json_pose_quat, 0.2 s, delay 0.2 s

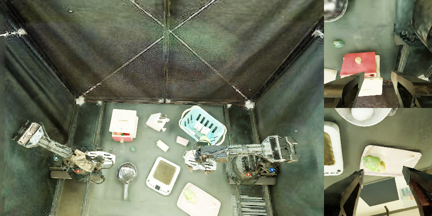R -49 -186 162, -25 -4 -97, -21 -97 9, 62. L 46 318 165, 50 4 -86, 5 100 7, 46. Camera -210 6 1259, 43 1 -90, 3 -100 0
{"right": {"position": [-0.049, -0.186, 0.162], "rotation": [0.034, 0.985, -0.112, -0.123], "gripper": 0.062}, "left": {"position": [0.046, 0.318, 0.165], "rotation": [0.260, 0.036, 0.965, 0.029], "gripper": 0.046}}

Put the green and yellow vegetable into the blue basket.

{"right": {"position": [-0.086, -0.168, 0.148], "rotation": [0.029, 0.991, 0.056, -0.115]}}
